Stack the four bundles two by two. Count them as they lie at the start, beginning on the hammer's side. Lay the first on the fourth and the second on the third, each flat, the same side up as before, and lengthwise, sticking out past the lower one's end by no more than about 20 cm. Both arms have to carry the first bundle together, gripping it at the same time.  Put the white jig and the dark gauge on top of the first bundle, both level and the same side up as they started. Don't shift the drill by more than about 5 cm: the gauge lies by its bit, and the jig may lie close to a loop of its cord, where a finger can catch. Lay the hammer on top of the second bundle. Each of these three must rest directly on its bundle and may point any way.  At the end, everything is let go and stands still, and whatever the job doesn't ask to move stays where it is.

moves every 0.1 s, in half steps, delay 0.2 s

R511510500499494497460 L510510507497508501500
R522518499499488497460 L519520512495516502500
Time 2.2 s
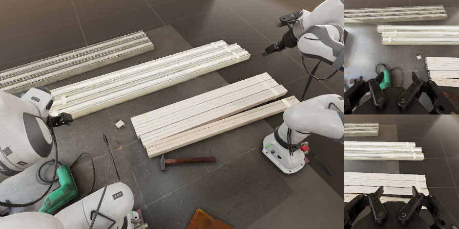C556 R622655443481589541591500541088e668607301 L391657338483590539591500541088e468605211

R542534498497478492460 L536534522492530503500
R561546500496470489460 L550546530489540504500
R572556498497464488460 L560556537487548505500
R578562496495462487460 L566562539487552505500
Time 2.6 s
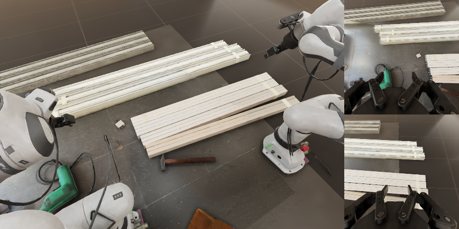C556 R624658443480590539589499546060e669607301 L393660339485591538594502534088e466604212

R580564495496460485469 L568566540486554507500
R580564495494458484479 L567566537486554507500
R582564496494458484489 L568568534486554507500
R584564497494458484500 L567568531486554507500
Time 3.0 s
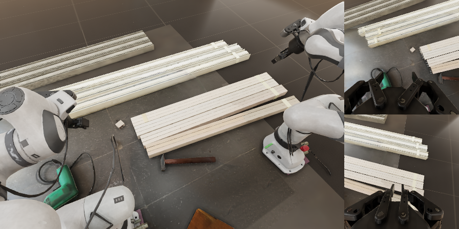C556 R634667443478592534579496562020e672607303 L403669344492594534599506509088e458600212

R586564498494458484500 L568568529488554508500
R587564496494460484500 L567568527488554508500
R587564496494460484500 L569568523487554505500
R588562498494458484500 L570568519487552505500
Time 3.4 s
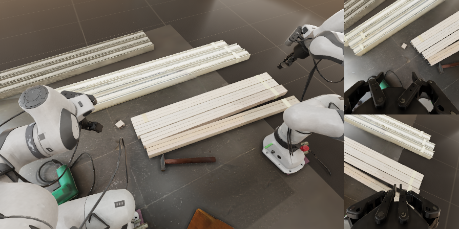C556 R645676443478594527564493576014e674605305 L413678348497596528598509482088e450595216

R589560501494458482500 L571568517487550505500
R590558504494458482500 L570570515489550506500
R589558506494458484500e521472548 L571570513489548506500
R588558507496458485500e523472553 L570570508489548506500
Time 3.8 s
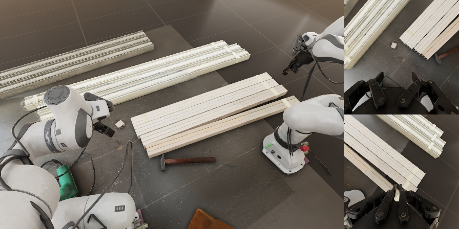C556 R656686441480596520547491588014e676603309 L424688351501598521590509457088e443590223

R587558511496458485500 L571570507489546506500
R584558512496458485500 L572570505489546506500
R585558515497458486500 L574570501488544508500
R585560515497458486500 L574570499488544508500
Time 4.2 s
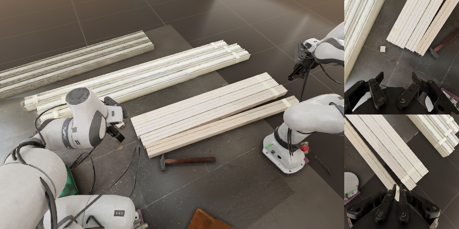C556 R668695440483598514528492596014e678599315 L434698352503599515577507437088e438585232

R587560516496458483500 L575570497489542506500
R588560514496458483500 L574568495489542506500
R588560514496458483500 L575568493489540504500
R590562514496458483500 L576566491491538505500
